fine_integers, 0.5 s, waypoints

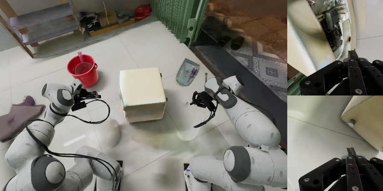R 415 -257 255, 4 52 -85, 68 61 41, 0. L 423 384 301, 33 -58 -75, 6 80 -60, 0. Camera -111 41 1218, 52 4 -86, 4 -100 -2
41510,-25717,25521,-10692,-26695,-7824,30,42284,38388,30115,-738,26563,-8927,30

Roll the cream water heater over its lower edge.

43812,-18457,19629,-13811,-20013,-10371,34,46392,38331,25666,-1145,25369,-13855,25
